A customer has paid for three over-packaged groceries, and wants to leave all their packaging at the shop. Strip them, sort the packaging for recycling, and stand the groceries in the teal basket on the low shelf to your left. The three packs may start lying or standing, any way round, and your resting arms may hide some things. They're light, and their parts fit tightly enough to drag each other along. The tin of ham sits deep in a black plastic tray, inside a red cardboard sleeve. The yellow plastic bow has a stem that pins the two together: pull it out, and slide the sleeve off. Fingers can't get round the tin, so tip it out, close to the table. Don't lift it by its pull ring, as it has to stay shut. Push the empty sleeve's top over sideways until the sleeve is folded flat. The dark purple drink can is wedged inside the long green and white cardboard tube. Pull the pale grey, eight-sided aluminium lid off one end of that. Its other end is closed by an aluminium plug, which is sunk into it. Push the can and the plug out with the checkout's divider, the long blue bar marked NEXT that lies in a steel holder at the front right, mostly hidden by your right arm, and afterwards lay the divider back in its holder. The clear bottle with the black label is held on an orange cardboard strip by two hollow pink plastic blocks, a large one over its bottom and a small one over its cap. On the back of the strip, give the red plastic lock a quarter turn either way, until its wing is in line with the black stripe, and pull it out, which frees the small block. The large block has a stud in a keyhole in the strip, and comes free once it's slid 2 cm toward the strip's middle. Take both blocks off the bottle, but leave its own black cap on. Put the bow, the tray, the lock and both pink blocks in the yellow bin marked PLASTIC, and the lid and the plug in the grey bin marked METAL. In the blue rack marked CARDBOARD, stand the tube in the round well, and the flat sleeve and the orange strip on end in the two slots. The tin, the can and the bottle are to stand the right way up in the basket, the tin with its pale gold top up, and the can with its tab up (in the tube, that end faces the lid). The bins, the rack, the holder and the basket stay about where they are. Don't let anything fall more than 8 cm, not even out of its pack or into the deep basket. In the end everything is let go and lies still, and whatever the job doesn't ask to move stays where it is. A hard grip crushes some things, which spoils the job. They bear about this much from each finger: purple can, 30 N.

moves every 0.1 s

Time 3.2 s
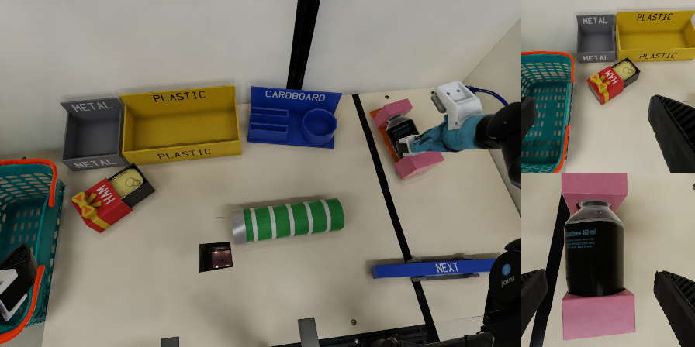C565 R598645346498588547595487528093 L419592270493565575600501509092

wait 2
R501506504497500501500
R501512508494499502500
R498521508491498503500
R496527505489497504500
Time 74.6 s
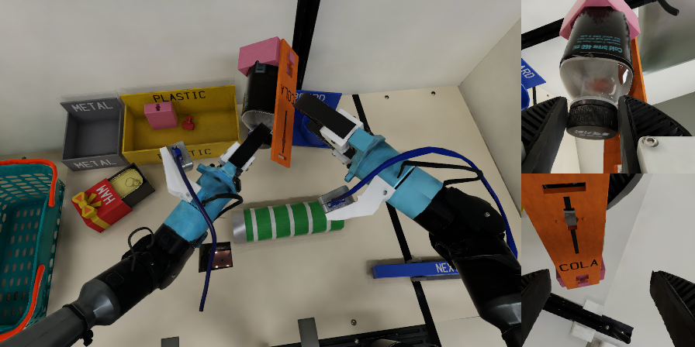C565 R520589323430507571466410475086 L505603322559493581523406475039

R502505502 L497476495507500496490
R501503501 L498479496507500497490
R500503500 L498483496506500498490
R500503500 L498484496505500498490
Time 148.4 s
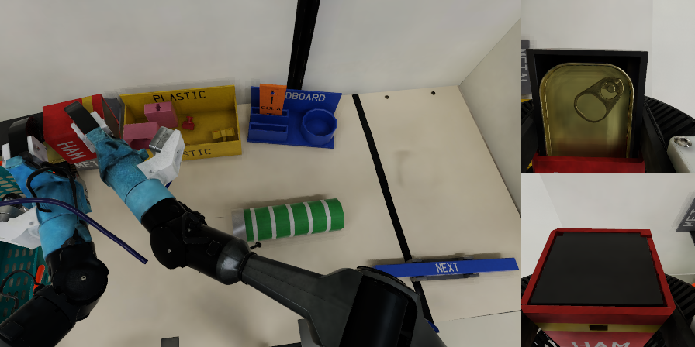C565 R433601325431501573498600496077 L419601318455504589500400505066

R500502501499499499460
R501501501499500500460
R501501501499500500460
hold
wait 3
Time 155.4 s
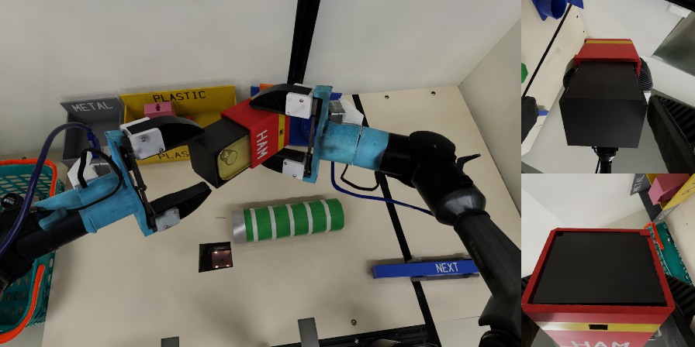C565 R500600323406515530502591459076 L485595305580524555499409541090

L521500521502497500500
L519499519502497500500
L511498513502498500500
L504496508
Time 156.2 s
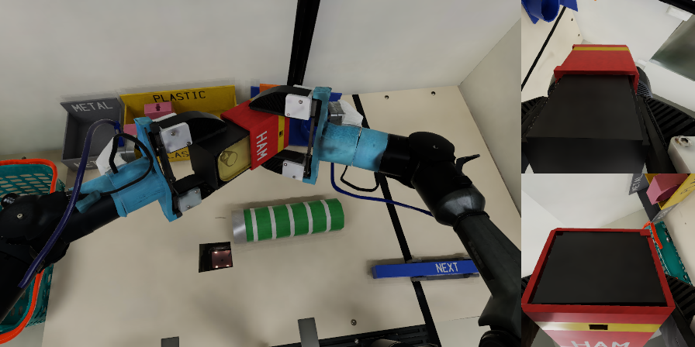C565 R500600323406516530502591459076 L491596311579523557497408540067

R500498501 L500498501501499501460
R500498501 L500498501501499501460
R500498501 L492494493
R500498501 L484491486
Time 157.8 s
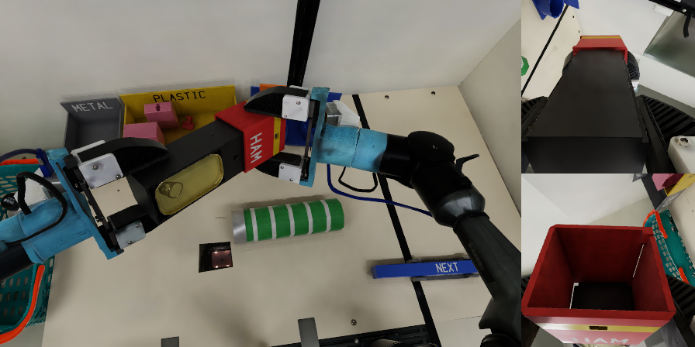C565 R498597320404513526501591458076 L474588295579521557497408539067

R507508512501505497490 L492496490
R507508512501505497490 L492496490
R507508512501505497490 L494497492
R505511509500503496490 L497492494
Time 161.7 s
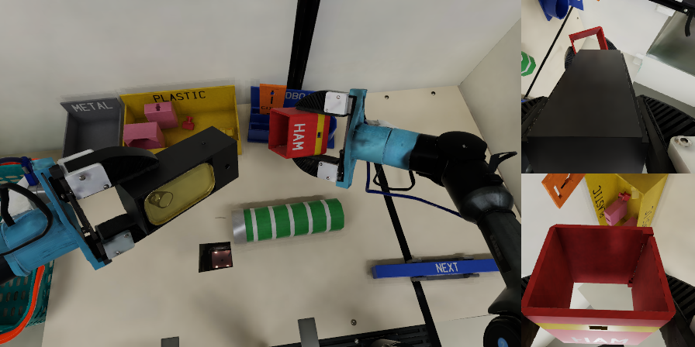C565 R519615331417537542497572431076 L472588292579524557499408540067

R565542512469525495490
R566540507470526496490
R567538504472527497490
R568535500473529497490
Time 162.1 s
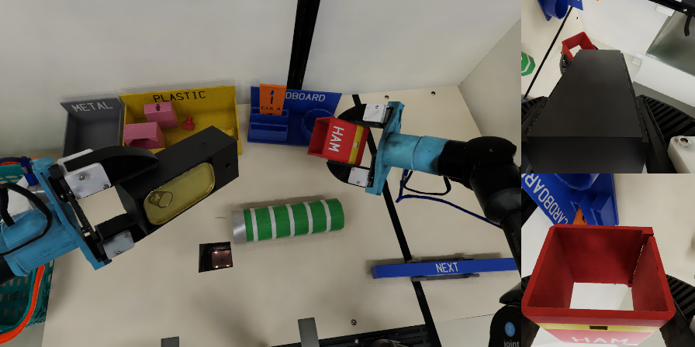C565 R544630334435559548474542413076 L472587292579523557499408539067

R569534497474530497490
R569532493475531498490
R569531490476532498490
R569529487478533498490
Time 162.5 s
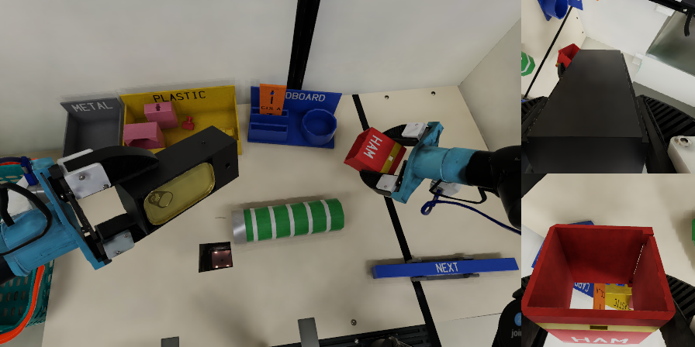C565 R567641331453574548446519418076 L472587292579523557499408539067

R569528484479533498490
R564527482481532499490
R560527481483531499490
R546529484487525499490
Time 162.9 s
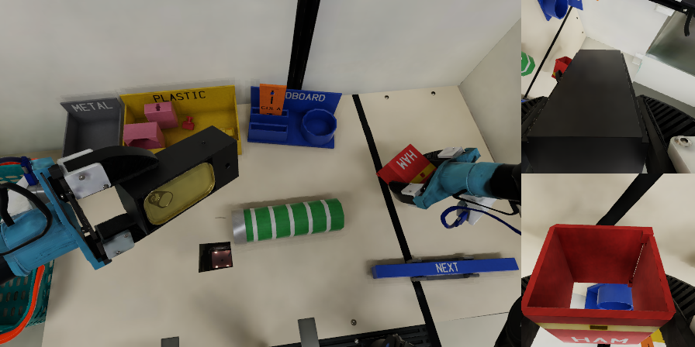C565 R587650325470585544421504439076 L472587292579523557499408539067

R534531487490519499490
R518534492494511499490
R509534496497505500490
R504531499
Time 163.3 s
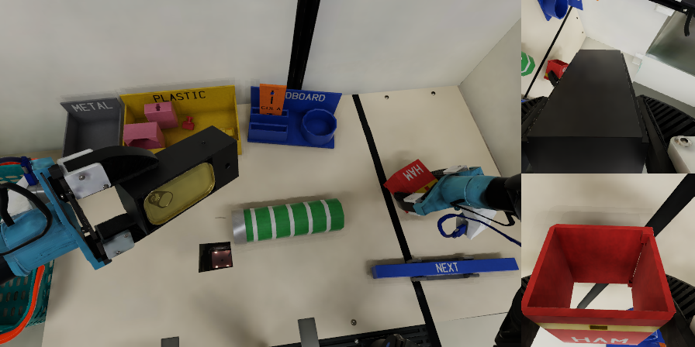C565 R593661322475588541414500448076 L472587292579523557499408539067

R502527501
R502516502
R502507502
R501503501
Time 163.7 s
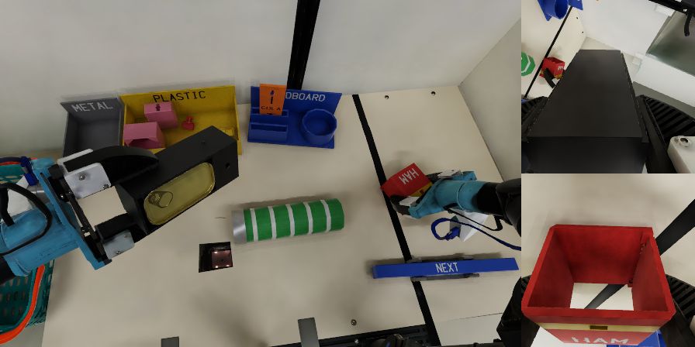C565 R593666322476588542415501448076 L472587292579523557499408539067

R501503500
R501503499
R501503499
R501503499
R500503499
R501503499
R501503499
R501503499
R500503499
R501503499
R500503499
R500503499
R501503499
R500503499
R500503499
R500503499
R501503499
R500503499
R500503499
R501503499
R500503499
R500503499
R500503499500501500516
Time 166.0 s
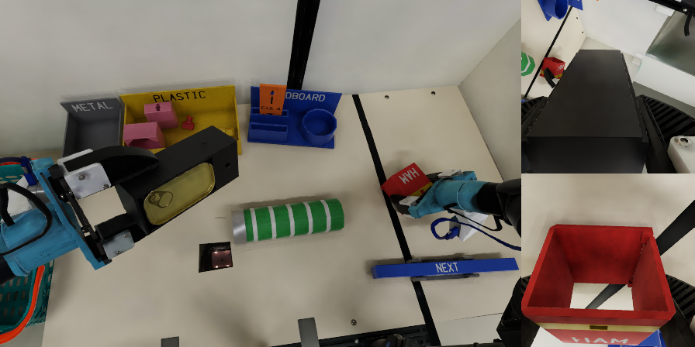C565 R593666323476587542414501449077 L472587292579523557499408539067

R500503499500501500516
R500503498499500500514
hold
hold
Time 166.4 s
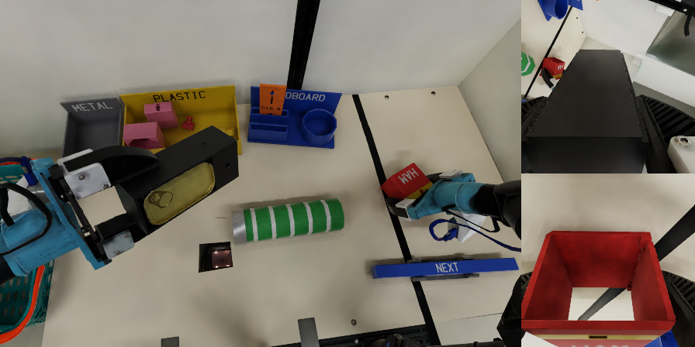C565 R593667322476588542414500449091 L472587292579523557499408539067

R501498501
R501498501
R503484497
R506470494
R507453489
R507441486501499498500
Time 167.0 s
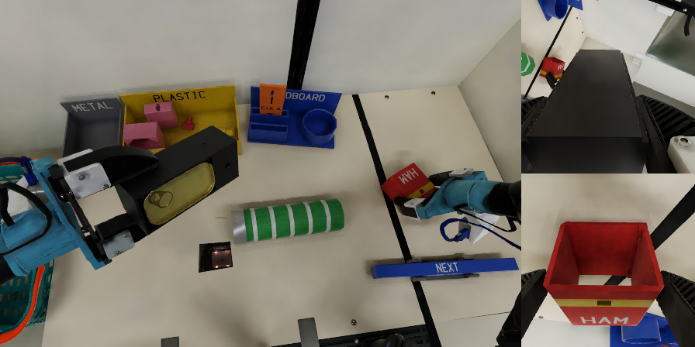C565 R596659320477588542414501450091 L472587292579523557499408539067

R501453484501488493496
R496468483501478487500
R494486484501469482484
R493495486502465480486
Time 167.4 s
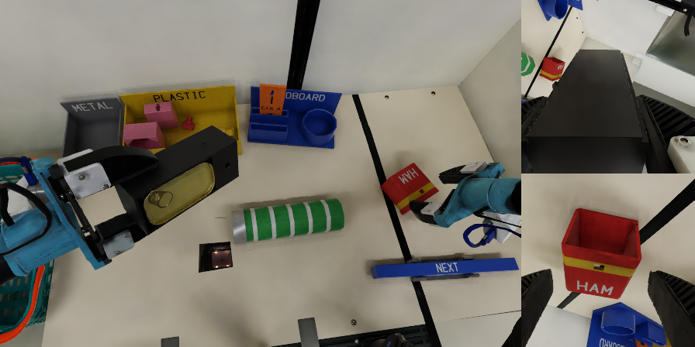C565 R596650316479590539424510436082 L472587292579523557499408539067

R494498490502464479480
R495501491502464479486
R496501494502464479480
R498500496502465479486
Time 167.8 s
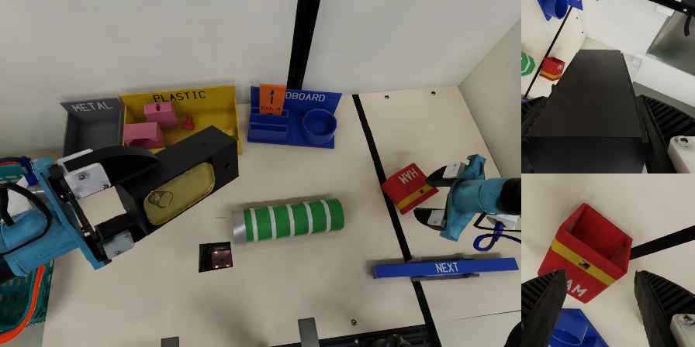C565 R593651312484593533463525411054 L472587292579523557499408539067

R500497500504465478481
R501496502504465478487
R501494504505465478481
R501492505505465478486
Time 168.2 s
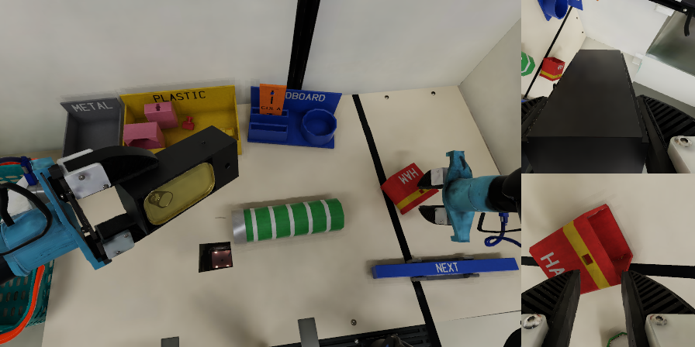C565 R593651313492594532505532406031 L472587292579523557499408539067

R500490506505465478480
R500489507504464478486
R499489509504464478485
R498489510504465478491
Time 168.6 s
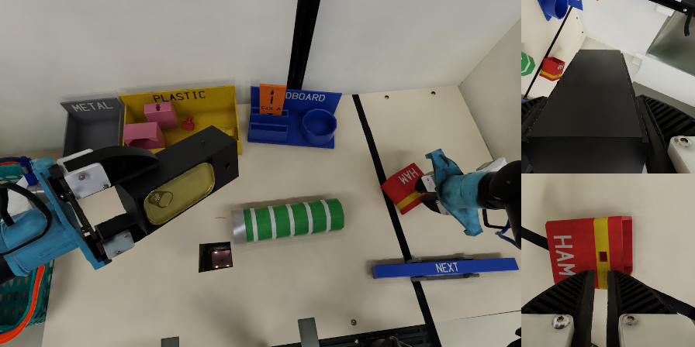C565 R593650315500594534547530417007 L472587292579523557499408539067

R498488511504465478500
R497488511504465478500
R496488512504465478500
R495487513504466478500
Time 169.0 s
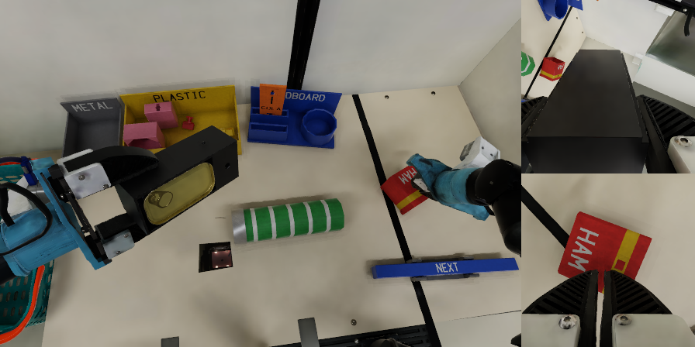C565 R591648318506592538580518443004 L472587292579523557499408539067

R496489512504470480500
R496491511504473482500
R498494509504479486500
R499497508504484489500
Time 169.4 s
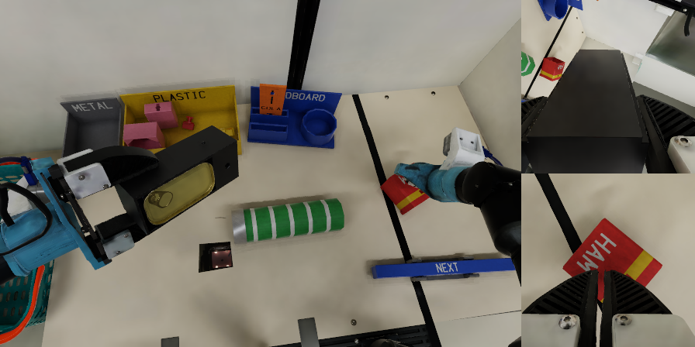C565 R590648320510590542595505468004 L472587292579523557499408539067

R500496506503490493500
R500495504503495495500
R500494504502497497500
R500494503502498498500
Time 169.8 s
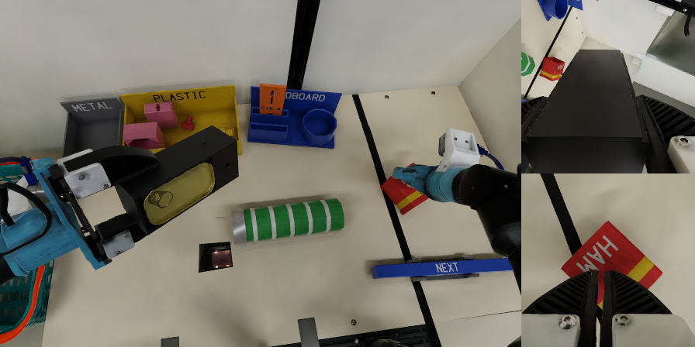C565 R590648321511590543596502473004 L472587292579523557499408539067

R500493503502499498500
R500493503502499498500
R500493503503499498500
R500493503502499498500
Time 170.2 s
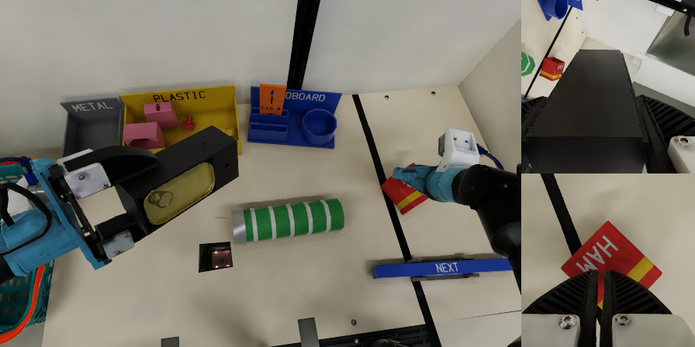C565 R590648321511590543596501473004 L472587292579523557499408539067

R500493503502499499500
R500493503502499499500
R499493503
R499493503502499499500
R499493503
R499493503
R499493503
R499493503
R499493503
R499493503
R499493503
R499493503
R500494503
R500496502
R500496502
R500496502
R500496502
R499506502
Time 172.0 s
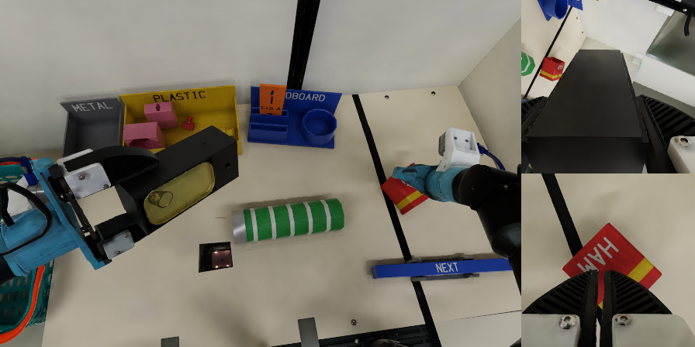C565 R590648321511589544596501474004 L472587292579523557499408539067

R497515501502499499500
R497522501
R498527499
R503523501
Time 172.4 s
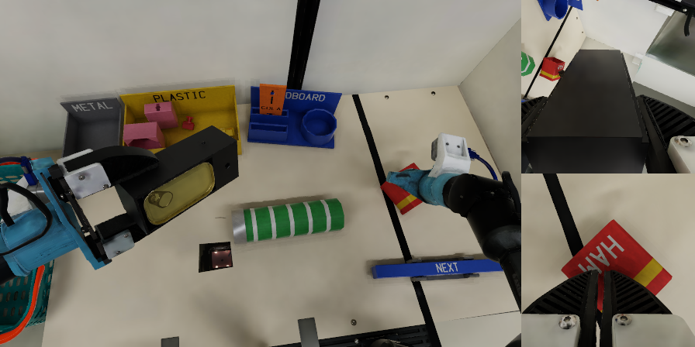C565 R589653321511588546597501475004 L472587292579523557499408539067

R507519503499501500500
R512514506499503500500
R515514507498504500500
R517517507498505501500
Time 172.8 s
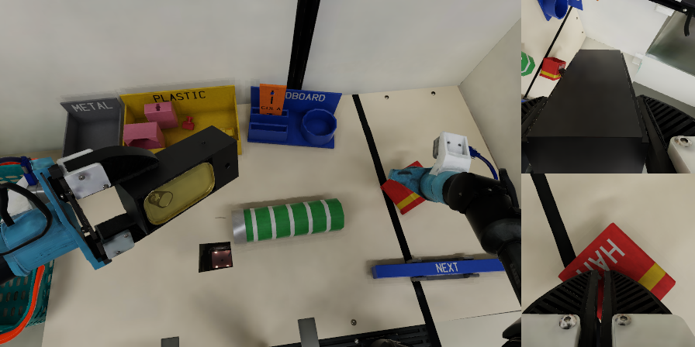C565 R593654325513587548596500473004 L472587292579523557499408539067

R516519506497505501500
R515522504497504501500
R513524503496504502500
R512526502496503502500
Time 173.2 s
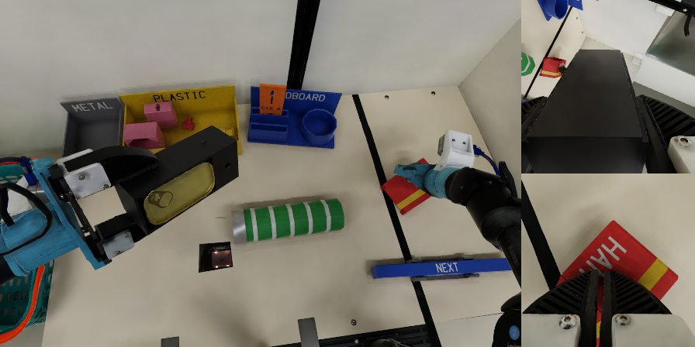C565 R598658328515587547595500469004 L472587292579523557499408539067

R511526501496503502500
R510524502498503501500
R509522504
R508521504
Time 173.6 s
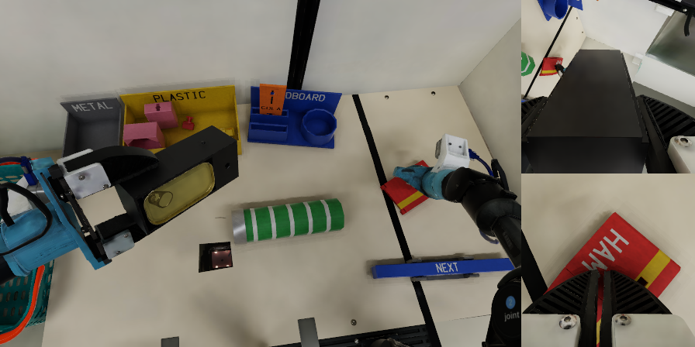C565 R600665329515588545595500467004 L472587292579523557499408539067

R507522502
R505518499
R503513497
R501509496
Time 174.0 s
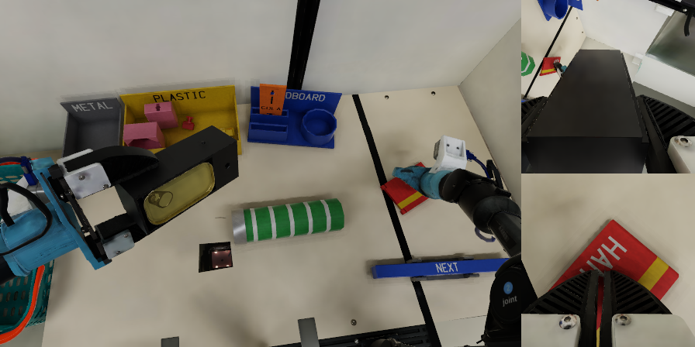C565 R602668330516588546594500467004 L472587292579523557499408539067

R501509495
R501494494
R501480494
R498468494497498499500
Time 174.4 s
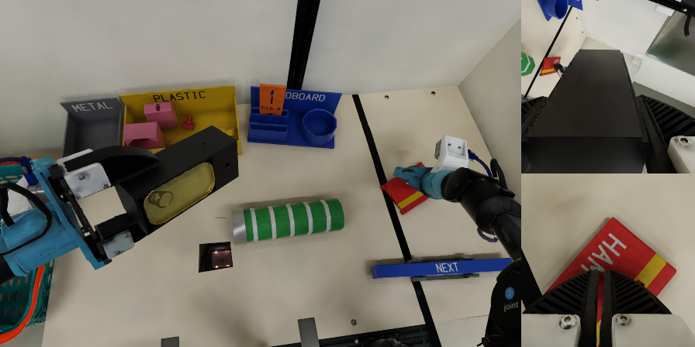C565 R601665329515588544595500468004 L472587292579523557499408539067

R496461496497494497500
R491472494493484491508
R486487492490475486508
R483498490487469483517
